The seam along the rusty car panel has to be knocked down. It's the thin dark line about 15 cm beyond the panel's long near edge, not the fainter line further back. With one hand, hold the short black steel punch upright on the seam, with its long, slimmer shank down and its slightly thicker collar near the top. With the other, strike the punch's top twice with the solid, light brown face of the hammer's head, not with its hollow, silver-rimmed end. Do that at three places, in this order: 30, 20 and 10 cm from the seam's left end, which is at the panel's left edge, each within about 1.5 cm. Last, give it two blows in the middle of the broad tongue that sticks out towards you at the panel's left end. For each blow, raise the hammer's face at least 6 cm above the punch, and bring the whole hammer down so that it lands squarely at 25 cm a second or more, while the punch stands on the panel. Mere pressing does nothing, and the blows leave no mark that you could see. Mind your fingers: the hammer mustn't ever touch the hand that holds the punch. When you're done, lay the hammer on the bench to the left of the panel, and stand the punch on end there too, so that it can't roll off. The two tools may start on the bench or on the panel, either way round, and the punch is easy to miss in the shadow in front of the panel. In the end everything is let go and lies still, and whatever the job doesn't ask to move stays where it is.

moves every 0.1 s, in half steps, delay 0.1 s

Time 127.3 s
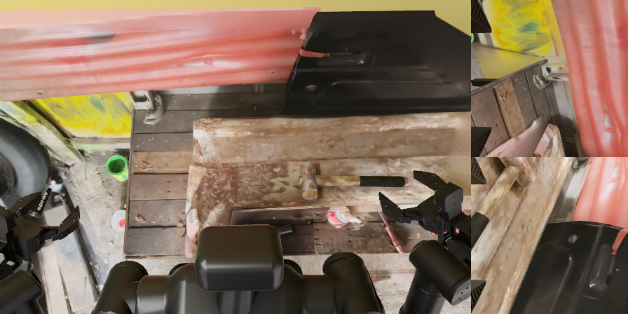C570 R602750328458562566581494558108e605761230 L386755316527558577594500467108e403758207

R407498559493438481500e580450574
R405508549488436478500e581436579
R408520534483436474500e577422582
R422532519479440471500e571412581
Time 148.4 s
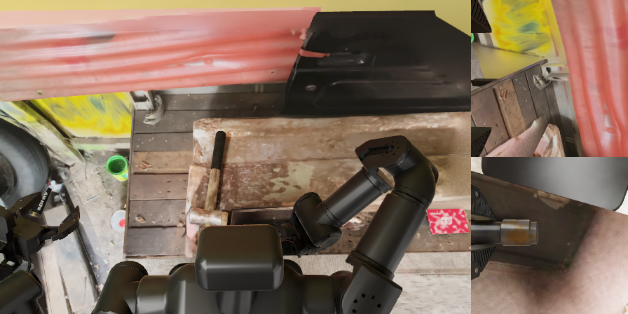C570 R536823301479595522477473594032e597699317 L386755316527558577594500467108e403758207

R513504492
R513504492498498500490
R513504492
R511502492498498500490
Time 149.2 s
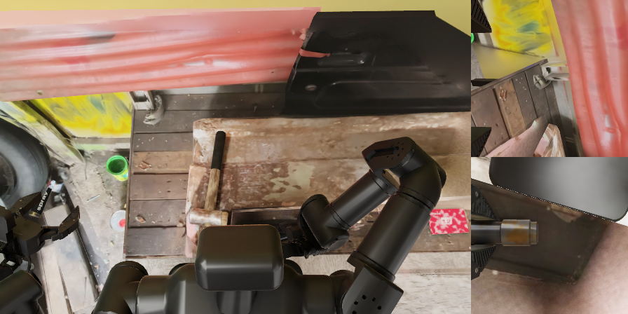C570 R541825299479596519473476593032e599698315 L386755316527558577594500467108e403758207

R505502495
R506502497
R503502495
R503504495498498500490e516506489
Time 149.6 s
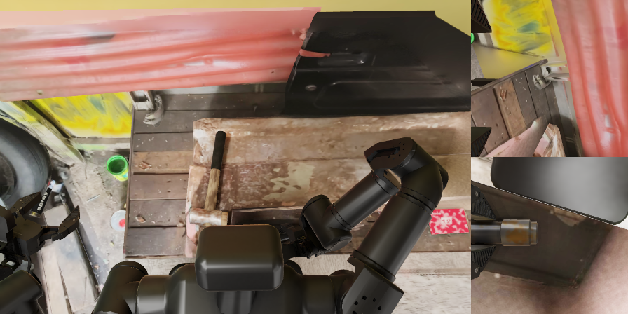C570 R542825298479596518473476593032e600697315 L386755316527558577594500467108e403758207

R504504497e518508489
R502502498
R500500498500500500517
R499500496500500500517
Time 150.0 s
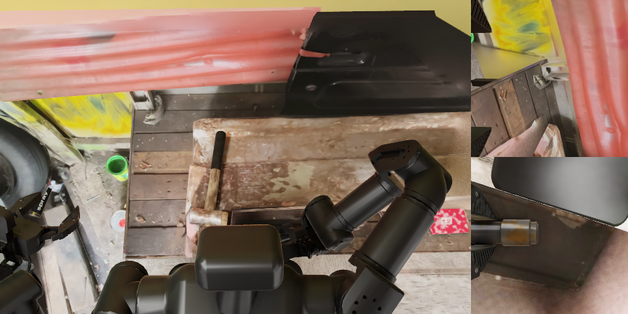C570 R542826298479596518472477593032e602698314 L386755316527558577594500467108e403758207

R500500498500500500515
R502502498498500500507
hold
hold
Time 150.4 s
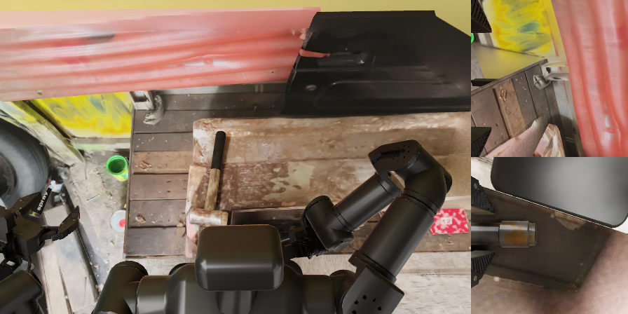C570 R542826297478596517472477593047e602698314 L386755316527558577594500467108e403758207

hold
hold
R500502500498502490500
R498502498499504482500
R484500501499500482500
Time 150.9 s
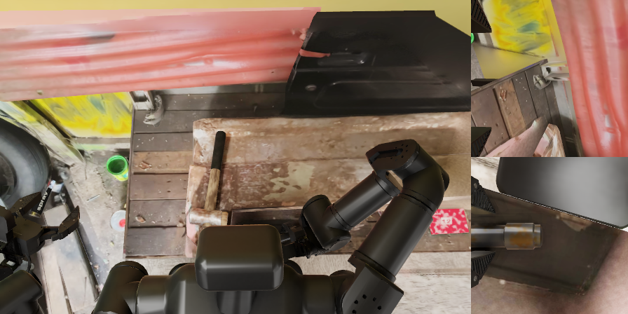C570 R544826298486598517473480594047e598700316 L386755316527558577594500467108e403758207

R484502499497498482500
R486502502499500480500
R488502502499500482500
R486502500497500482500
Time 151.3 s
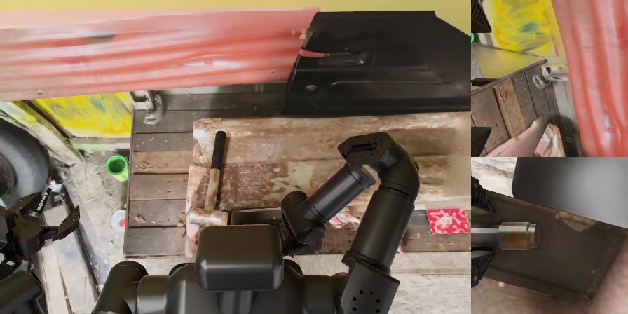C570 R543827297501599515471486595047e585703322 L386755316527558577594500467108e403758207

R490502502496500478500
R487502504499500480500
R489502504501500492500
R492502501
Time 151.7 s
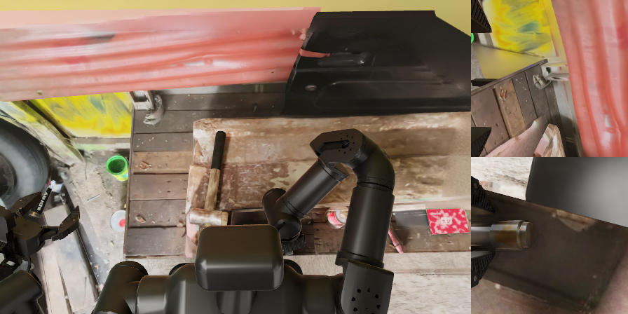C570 R542827297513598513471491595047e573704326 L386755316527558577594500467108e403758207

hold
hold
hold
R500500498500498500460
R500500498500498500460
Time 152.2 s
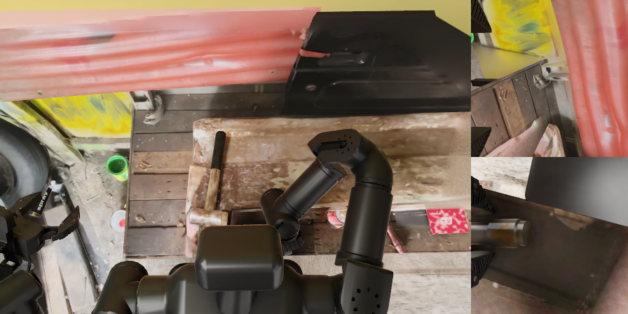C570 R541827297513598513471491595039e572705326 L386755316527558577594500467108e403758207

R500500498500500500461
R500500498500500498468
R500500498500500498467
R498500502500500500467
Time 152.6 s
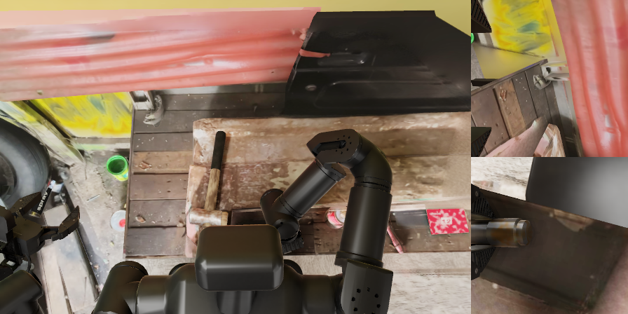C570 R542827297514598513471491595033e572703326 L386755316527558577594500467108e403758207

R500458498
R499416496
R496436503
R494476511
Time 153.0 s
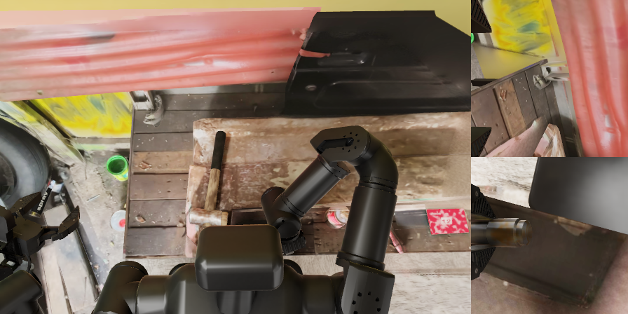C570 R541817296513598513471491595033e573698325 L386755316527558577594500467108e403758207

R500496502
hold
hold
hold
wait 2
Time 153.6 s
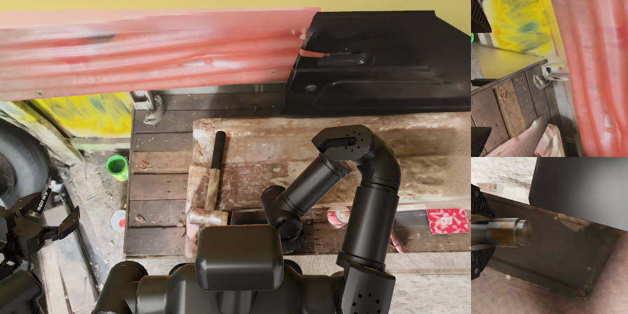C570 R541816296513598513471491595033e575696325 L386755316527558577594500467108e403758207

hold
R499500496498502500490e510500498
R496500487491512506490e529500493
R487496472480524512490e556500486
R476488466472534517490e579502476
R459480462468542524490e597506465
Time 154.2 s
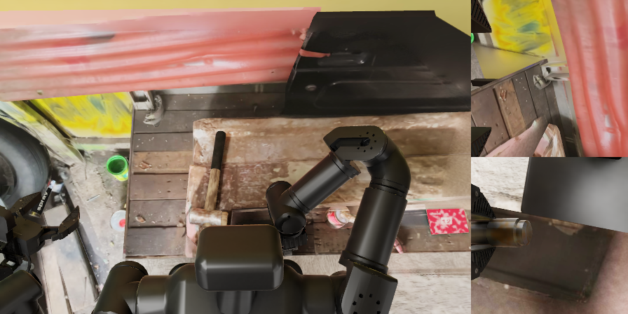C570 R539815291508600498485503599033e585696321 L386755316527558577594500467108e403758207

R443468465465546530490e609510451
R431450475462548537490e617512435
R421432489463548543490e618516421
R420416508466548549490e612518408
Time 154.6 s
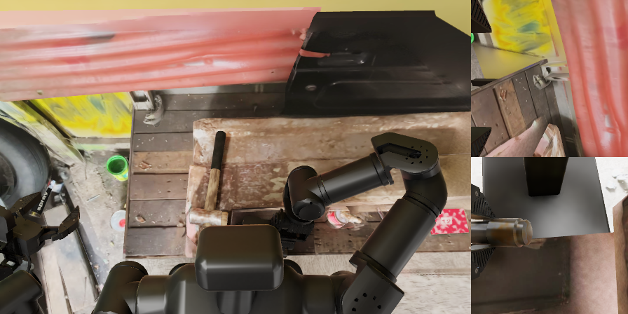C570 R527806283479594472513531594033e606698309 L386755316527558577594500467108e403758207

R425402523470544552490e602520397
R439394535474538551490e589522393
R452390541480532550490e571524394
R467396544487528545490e556522401
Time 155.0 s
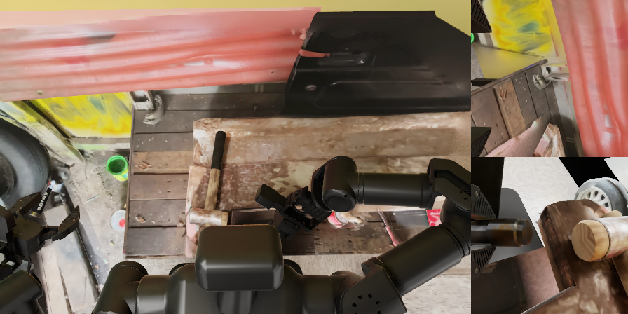C570 R514785288440572465520556581033e624702290 L386755316527558577594500467108e403758207

R481410542492524538490e542518414
R491430530495516529490e527514434
R497458519497508517490e514510461
R498482511499504506490e506504485
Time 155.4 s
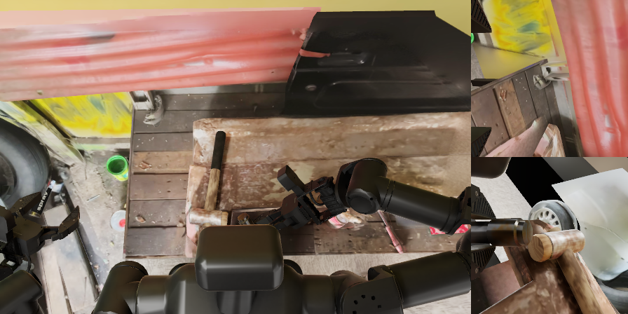C570 R511771294424557471518563576033e631705277 L386755316527558577594500467108e403758207

R498494502
hold
hold
hold
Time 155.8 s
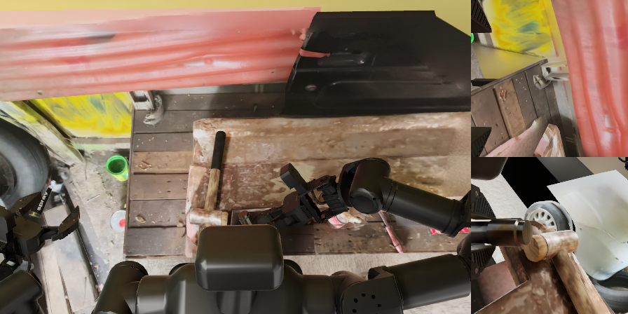C570 R511770294423557471518563576033e631706275 L386755316527558577594500467108e403758207

hold
R497496507501502504490e500502500
R492494526503504508490e500502500
R488494551504510511490e498504502
R489494577507514515490e499504504
R492492597511518518490e499506504
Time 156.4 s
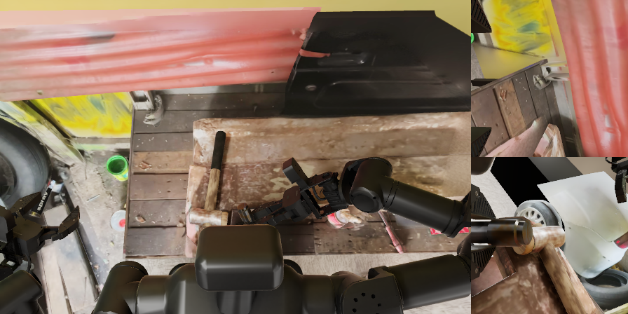C570 R509768303417551478518561577033e631706275 L386755316527558577594500467108e403758207

R499492614514520520490e499506504
R509490620518520521490e497508507
R519492625522520521490e497508507
R533494620524518520490e497510507
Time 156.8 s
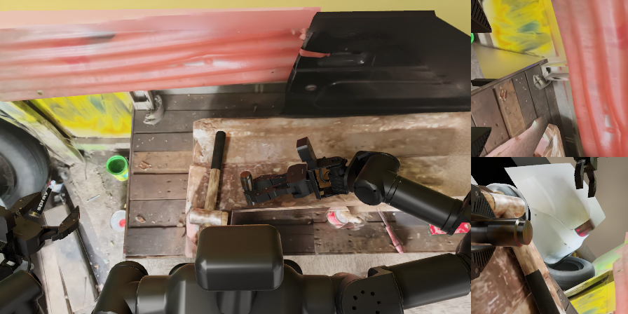C570 R510765328408539497520553582033e631708276 L386755316527558577594500467108e403758207

R544498612528514520490e497512507
R553502598531512515490e497512507
R561506581532508511490e497512505
R561508562534502508490e497512505
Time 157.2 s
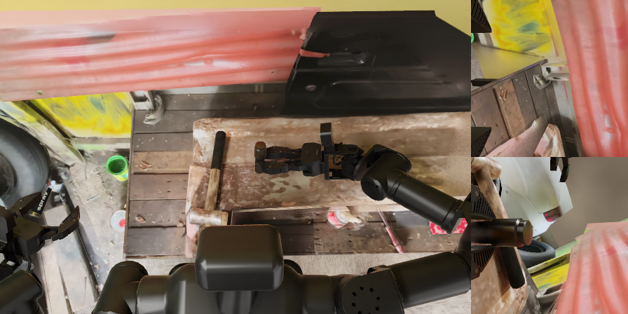C570 R520763348404526511521536591033e631710277 L386755316527558577594500467108e403758207

R562512544534500506490e497512507
R559518524531496503490e497510505
R554520509528492499490e499510504
R546520498524492498490e498508502
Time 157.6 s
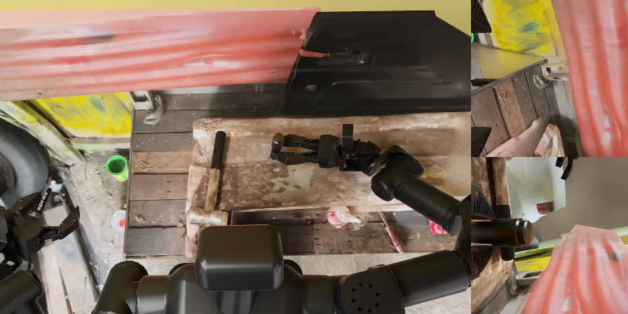C570 R532765354403520514517514598033e630712277 L386755316527558577594500467108e403758207

R541520491522492496490e498506502
R532520488517492495490e498506502
R523516490511492496490e498506502
R513508492508494499490e499504504
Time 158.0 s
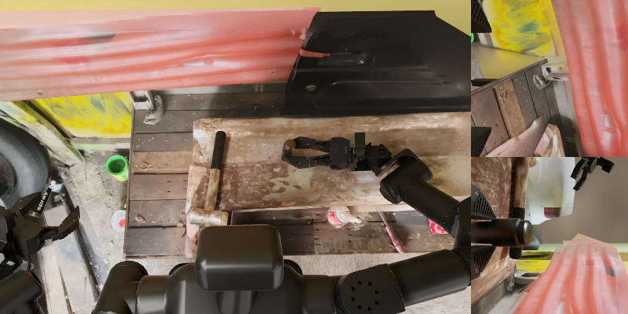C570 R539769352403521511511502599033e630713277 L386755316527558577594500467108e403758207

R504502499e498502502
hold
hold
hold
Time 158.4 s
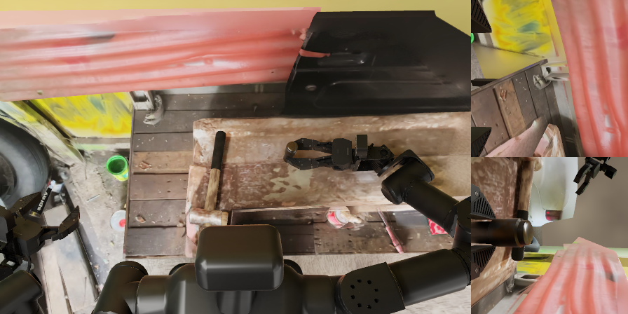C570 R540769351403521510510500599033e630714278 L386755316527558577594500467108e403758207

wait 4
R502516500e497504507
R504544499e490514522
R504556497e486516527
R501538496e493508515
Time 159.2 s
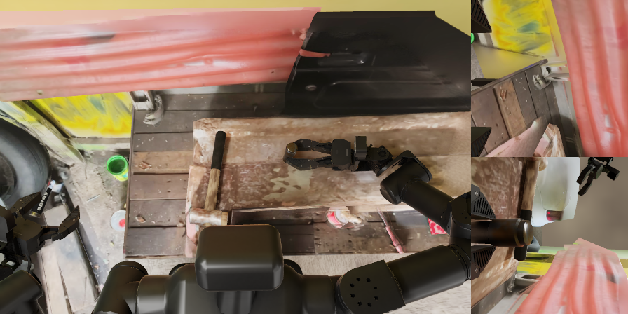C570 R540774352403520510510498600033e629715280 L386755316527558577594500467108e403758207

R502518498
R503516495
R503516495495502497490
R503516495495502497490
